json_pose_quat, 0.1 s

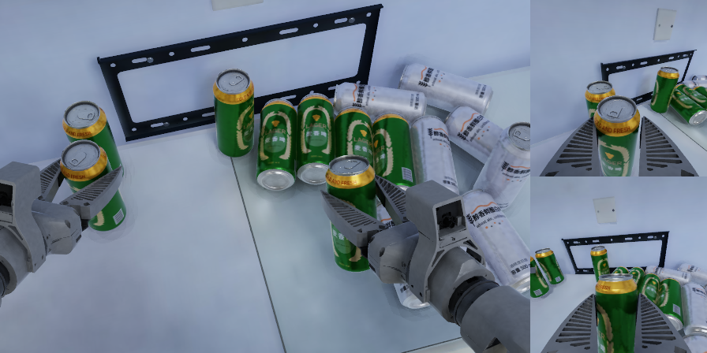R 475 -40 163, 78 47 -41, 48 -87 -8, 69. L 493 340 137, 90 -13 -42, -14 -99 1, 74. Camera 24 36 826, 57 6 -82, 10 -100 0
{"right": {"position": [0.475, -0.040, 0.163], "rotation": [0.167, -0.819, -0.190, -0.515], "gripper": 0.069}, "left": {"position": [0.493, 0.340, 0.137], "rotation": [0.044, 0.840, -0.056, 0.538], "gripper": 0.074}}

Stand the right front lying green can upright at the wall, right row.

{"right": {"position": [0.475, -0.040, 0.162], "rotation": [0.167, -0.819, -0.189, -0.515], "gripper": 0.029}, "left": {"position": [0.497, 0.342, 0.132], "rotation": [0.040, 0.837, -0.059, 0.542], "gripper": 0.033}}
